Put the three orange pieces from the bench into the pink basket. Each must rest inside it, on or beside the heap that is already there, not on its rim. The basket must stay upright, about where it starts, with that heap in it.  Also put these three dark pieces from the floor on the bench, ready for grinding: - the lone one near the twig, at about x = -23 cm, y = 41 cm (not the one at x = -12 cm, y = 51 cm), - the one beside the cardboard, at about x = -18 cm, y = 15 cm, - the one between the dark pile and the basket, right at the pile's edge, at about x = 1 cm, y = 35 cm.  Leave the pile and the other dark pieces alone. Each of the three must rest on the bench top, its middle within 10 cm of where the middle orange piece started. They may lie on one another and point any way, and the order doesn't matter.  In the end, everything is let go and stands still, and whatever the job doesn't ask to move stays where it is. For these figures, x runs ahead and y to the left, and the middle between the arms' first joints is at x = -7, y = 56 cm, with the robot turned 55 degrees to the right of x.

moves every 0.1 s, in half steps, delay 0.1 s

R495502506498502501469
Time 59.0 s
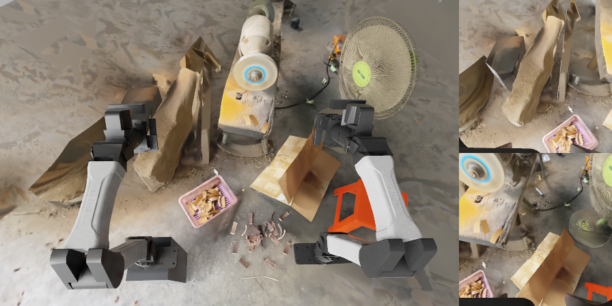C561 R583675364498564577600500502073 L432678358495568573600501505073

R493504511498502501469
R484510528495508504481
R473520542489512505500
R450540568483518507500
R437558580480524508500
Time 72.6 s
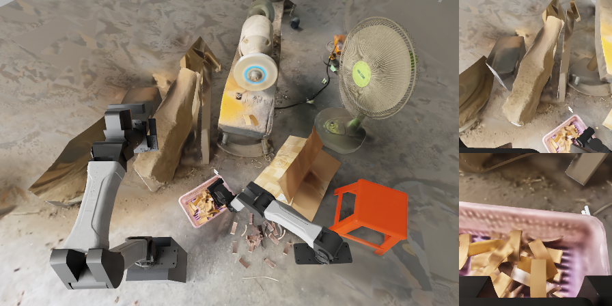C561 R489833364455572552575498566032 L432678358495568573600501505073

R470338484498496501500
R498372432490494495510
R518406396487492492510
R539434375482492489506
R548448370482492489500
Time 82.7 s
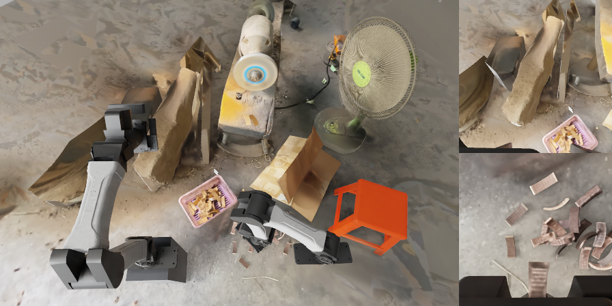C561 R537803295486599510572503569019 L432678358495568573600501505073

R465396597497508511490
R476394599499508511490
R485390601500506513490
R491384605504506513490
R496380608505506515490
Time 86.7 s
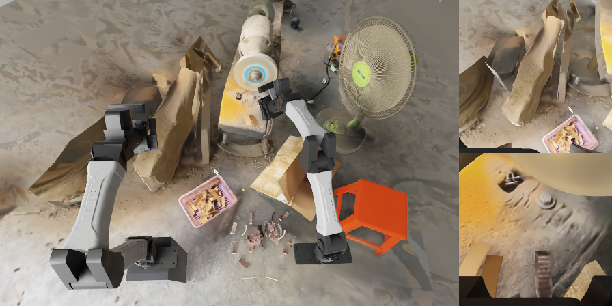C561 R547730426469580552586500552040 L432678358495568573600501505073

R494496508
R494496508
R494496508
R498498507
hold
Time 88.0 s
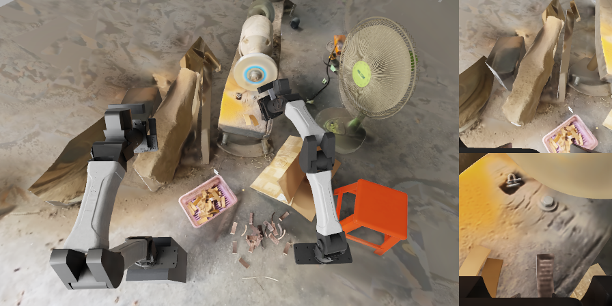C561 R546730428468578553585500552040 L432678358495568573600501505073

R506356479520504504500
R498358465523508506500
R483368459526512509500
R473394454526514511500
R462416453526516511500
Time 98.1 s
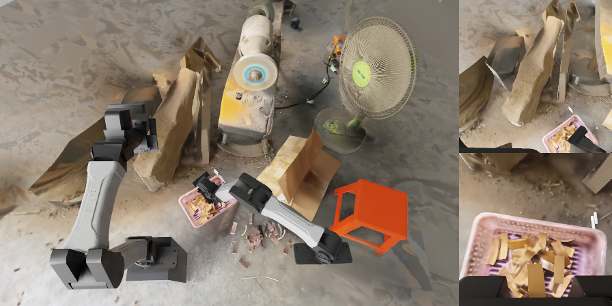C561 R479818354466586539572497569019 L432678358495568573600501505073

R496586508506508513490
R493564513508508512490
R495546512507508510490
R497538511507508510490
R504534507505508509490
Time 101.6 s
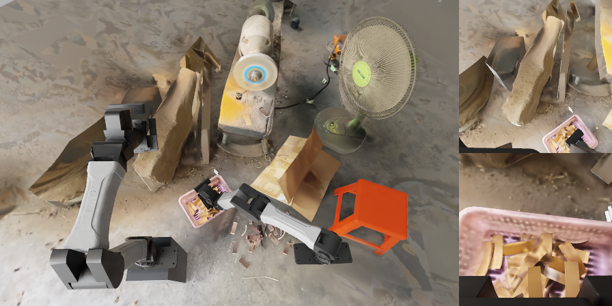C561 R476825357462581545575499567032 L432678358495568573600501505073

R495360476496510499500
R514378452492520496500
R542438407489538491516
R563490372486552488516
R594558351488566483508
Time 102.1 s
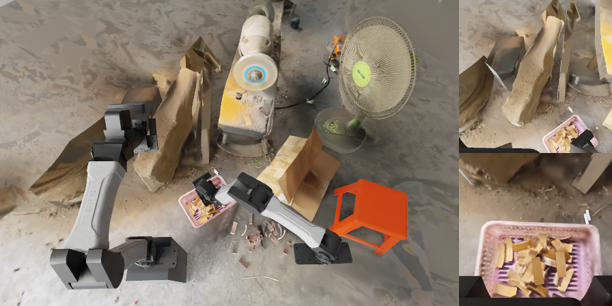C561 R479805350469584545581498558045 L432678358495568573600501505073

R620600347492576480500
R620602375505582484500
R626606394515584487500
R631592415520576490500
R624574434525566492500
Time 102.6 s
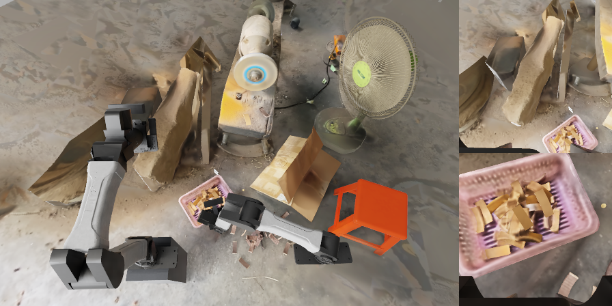C561 R493819324495585552597493521048 L432678358495568573600501505073

R603554460524554497500
R581542477523544499500
R562536497516532499500
R553538509511524496500
R543534510506516494500
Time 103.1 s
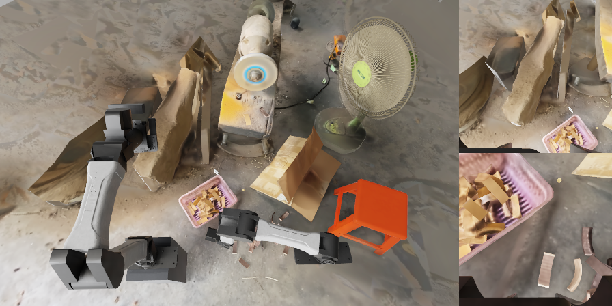C561 R506828317510577563599493492048 L432678358495568573600501505073

R532528509502510493500
R526518504500506494500
R526514502500506492500
R530514501500504492500
R531514499500504492500
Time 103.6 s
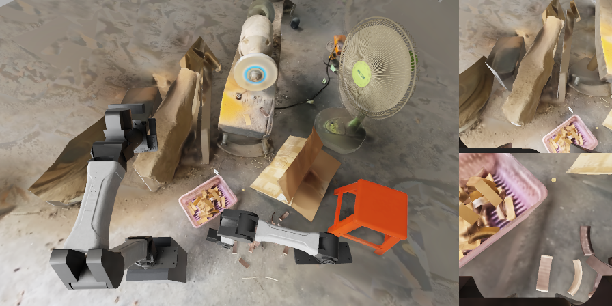C561 R506830318511576564599495489048 L432678358495568573600501505073

R533514498499504490500
R533514498497504490500
R530514497497502490500
R523508499498502494500
R510504499
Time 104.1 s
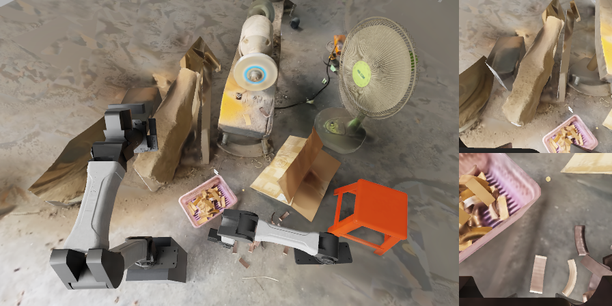C561 R510831318515576563599491487048 L432678358495568573600501505073

hold
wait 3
R499504503
R500510506500502500500
R502524518501506502500
R504536528501510504500
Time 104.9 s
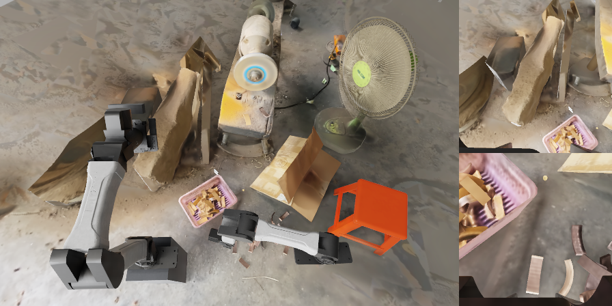C561 R510833319515576563599491486048 L432678358495568573600501505073

R511546534501514504500
R514550538501514504500
R513548536502512506500
R511544534502512506500
R507536529502510506500
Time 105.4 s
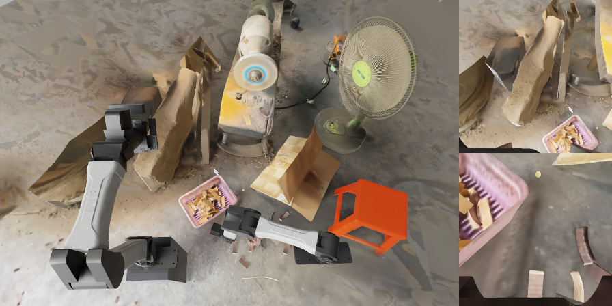C561 R513842325519576562597494478048 L432678358495568573600501505073

R498532526502508508500
R496522520502506506500
R495518516502504506500
R496512514
R497508509
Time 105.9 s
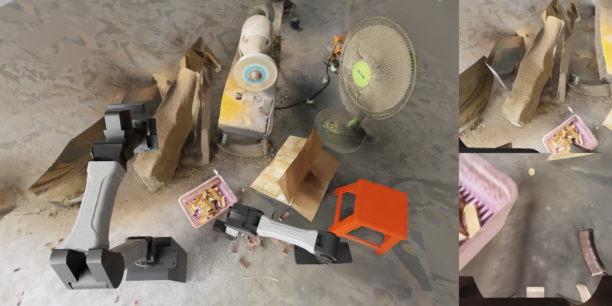C561 R514847330520576562596497472048 L432678358495568573600501505073

R496504508
R493502504
R493502504
R492502502
R494502502
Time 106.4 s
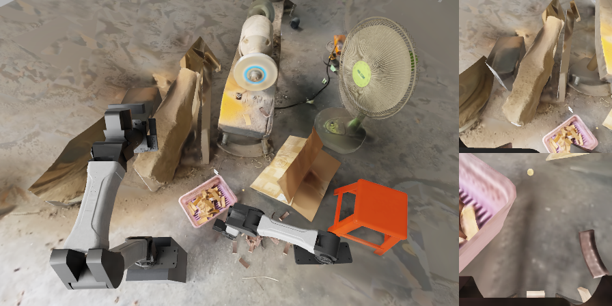C561 R514848331520576562596498472048 L432678358495568573600501505073

R496500501
hold
hold
hold
hold
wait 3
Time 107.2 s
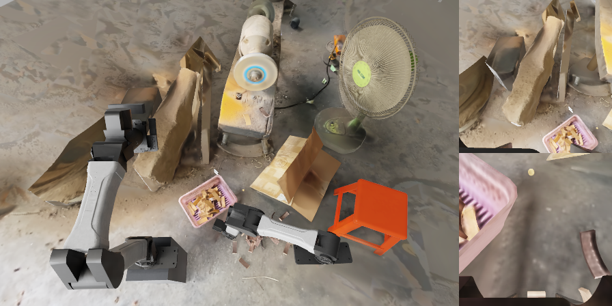C561 R514848331520576562596497472048 L432678358495568573600501505073

hold
hold
hold
hold
hold
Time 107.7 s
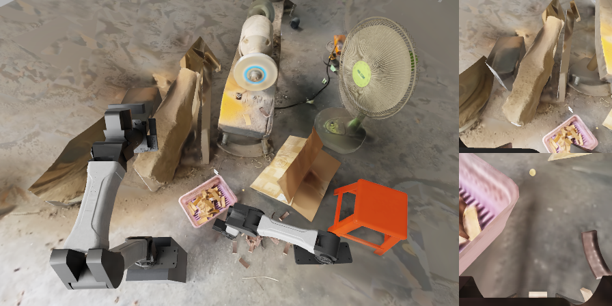C561 R513848331520576562596498472048 L432678358495568573600501505073

R500500500500502500460
R500500500500502500460
R500500500500502500466
R502500499500502500482
R502500499500502500482
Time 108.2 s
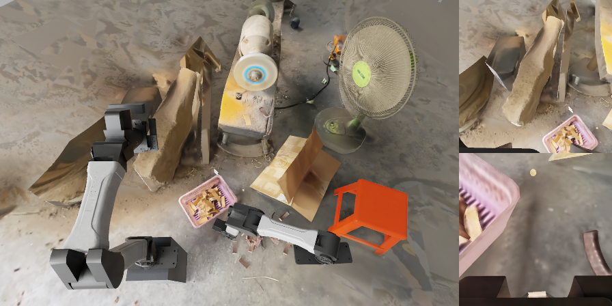C561 R513848331519576562596499472019 L432678358495568573600501505073

R504500499500502500482
R502500499
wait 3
R476480505501500504490
R452460513502498508490
R454452502501494504490
R459444488501492502490
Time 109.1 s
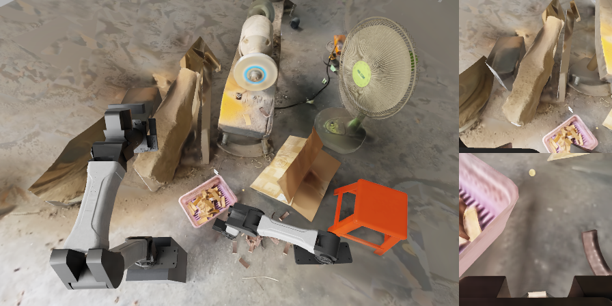C561 R513848331520576562596499471019 L432678358495568573600501505073

R454428472500486500490
R452418459499482498490
R432394469498478501490
R413376489495478504490
R397352532492480509490
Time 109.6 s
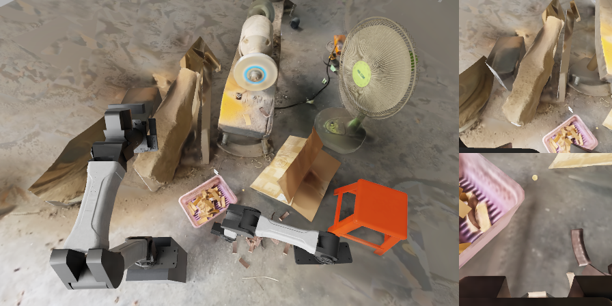C561 R512835325519576562597493479019 L432678358495568573600501505073

R385338561489480512490
R398332582489480512490
R418334593488480510490
R448338587489478505490
R466342578489474504490
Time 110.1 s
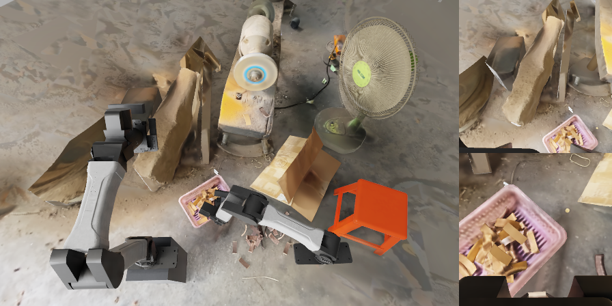C561 R493805342507580560599503484019 L432678358495568573600501505073

R483338572490472503490
R489334573493470504490
R498328574497470505490
R504324572500470506490
R516324566501468504490
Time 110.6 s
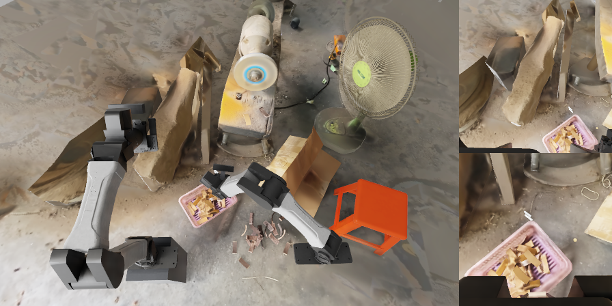C561 R493776359497581558599508493019 L432678358495568573600501505073

R527326561503468503490
R540328555505468503490
R550330547507468502490
R561334542511468501490
R566336538513466500490
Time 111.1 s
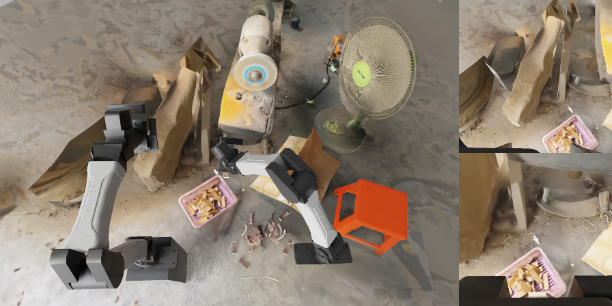C561 R501744374487578562599513505019 L432678358495568573600501505073

R573344540516466497490
R576350541518466497490
R581362552519468492490
R581374559520470490490
R576410583517472486490
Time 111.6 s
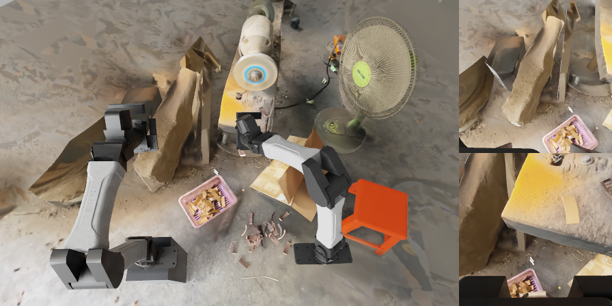C561 R518719387479571568598513517019 L432678358495568573600501505073

R565432608517474486490
R556452631517476488490
R551486643514478485490
R552532626507480483490
R551556612502482480490
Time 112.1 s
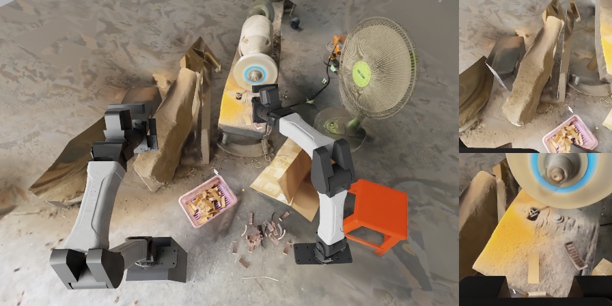C561 R532709416478562575597506523019 L432678358495568573600501505073

R537568579497484484490
R520568559496484487490
R501560529495484491490
R490552514494486494490
R487540504494488495490
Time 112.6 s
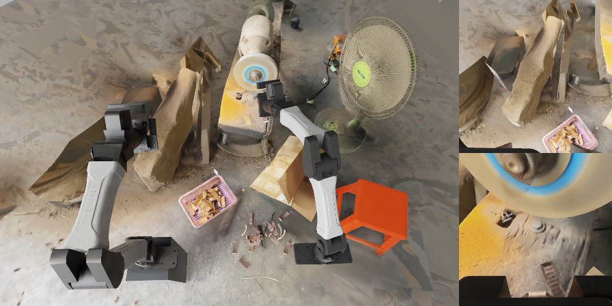C561 R539723428480566572597501526019 L432678358495568573600501505073

R487530506496490495490
R489520505499492496490
R489514504499492496490
R490508501499492496524
R490502503501492497524
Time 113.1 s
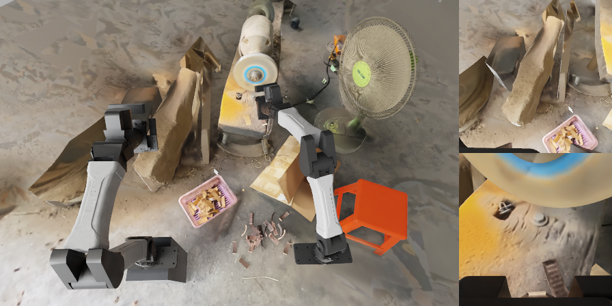C561 R539727429480568571596500527019 L432678358495568573600501505073

R490502501501492497523
R490502501501492497500
R490502501501492497500
R490502501501494497500
R492502500
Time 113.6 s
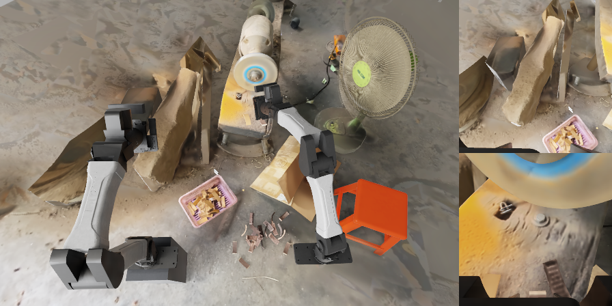C561 R539727429479568571596500529042 L432678358495568573600501505073

R496502499
hold
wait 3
R499462504505500503500
R497426509512500505500
R497410505514500506500
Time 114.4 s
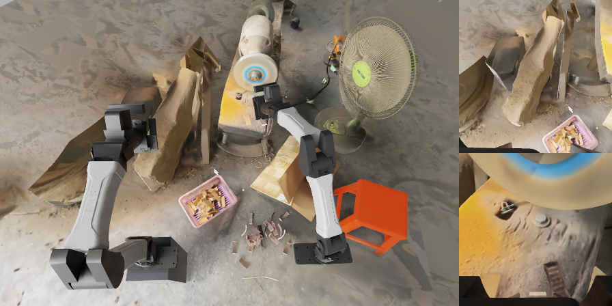C561 R538727430479567571595499530042 L432678358495568573600501505073

R498400501516500505500
R498382480514500506500
R497364463514502504500
R475376439506506505500
R450400421497510503500
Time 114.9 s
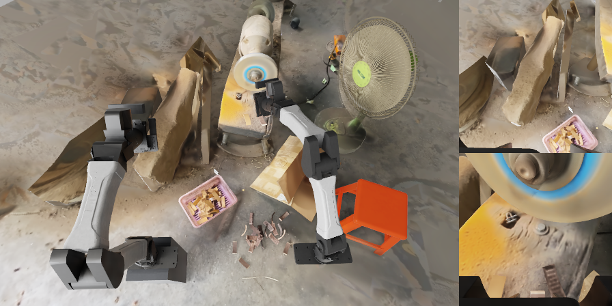C561 R538717428478564573595499530042 L432678358495568573600501505073

R437434411489512499500
R442464407484514497500
R466506423479516494500
R490528442479520492500
R508524470485520492500
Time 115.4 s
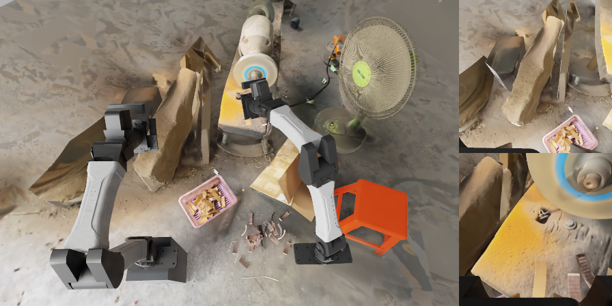C561 R523711414477570568595501531042 L432678358495568573600501505073

R515524493492518494500
R514520506496514495500
R513518507497512497500
R511510503499510496500
R511502501499510498500
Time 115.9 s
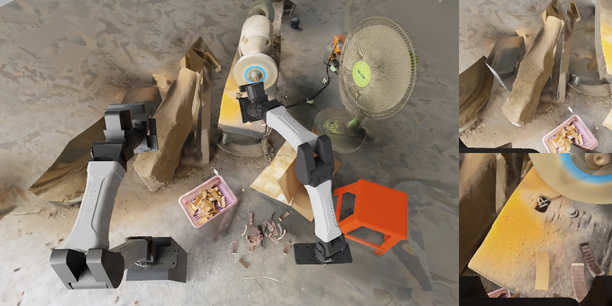C561 R523715414481573566596500527042 L432678358495568573600501505073

R511496501501510497500
R513496502501510497500
R511496503501510497500
R511496503500510500500
R509496501500508500500
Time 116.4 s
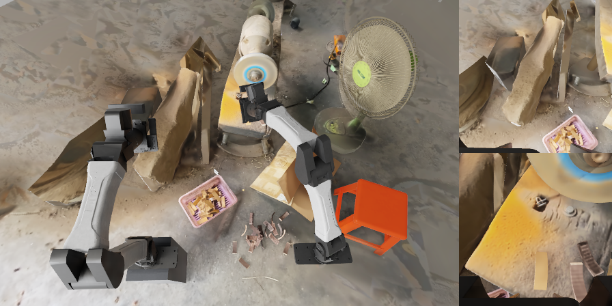C561 R524715414483573567597499525042 L432678358495568573600501505073

R506496500
R504498499
hold
hold
hold
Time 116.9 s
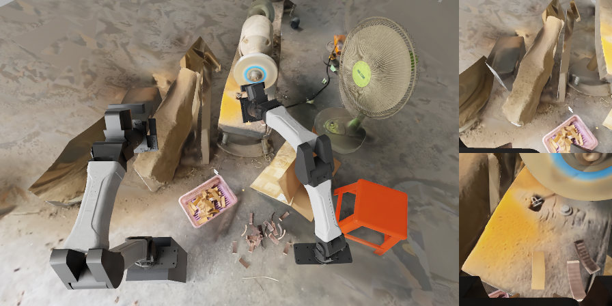C561 R525715414485573567597499523042 L432678358495568573600501505073

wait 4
R499506503
R498512507
R497526518499500498500
R496540528
R495554537
R499564536497502499500
R502558535
R504548532
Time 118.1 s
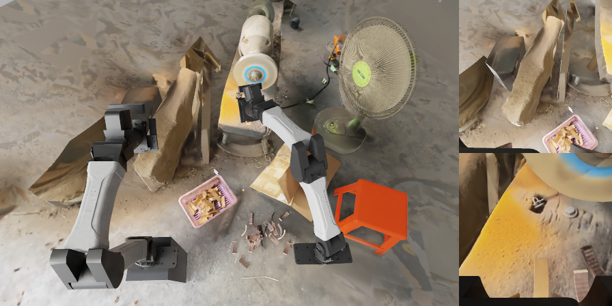C561 R523722419485573567597499522042 L432678358495568573600501505073

R505534530
R502526527
R502518520
R502514514
R505514509
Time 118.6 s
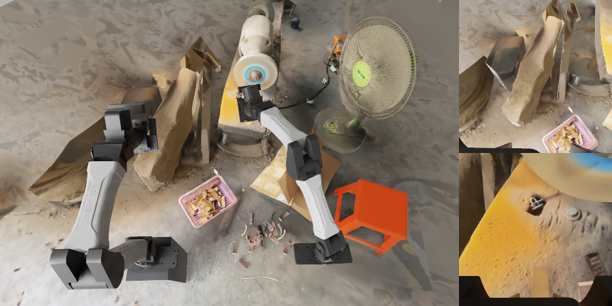C561 R522726423486572567598499521042 L432678358495568573600501505073

R506516506
R506518505
R507520502
R507522502
R507518502
